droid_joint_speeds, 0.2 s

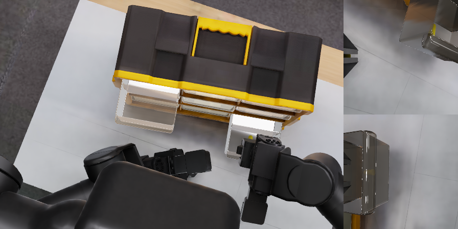R joints -19 -49 58 -119 78 -35 68, 276 -145 134, 28 4 -96, -16 99 -1, 21. L joints 16 18 -44 -108 -22 45 -23, 192 -29 39, 24 -50 -83, -90 -44 0, 5. Camera 110 -4 1248, 15 5 -99, 33 -94 0

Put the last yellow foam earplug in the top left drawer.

[0.14, -0.11, 0.00, -0.20, 0.11, 0.14, 0.02, 0.79, 0.02, 0.14, -0.04, -0.23, 0.11, 0.14, 0.05, 0.97]
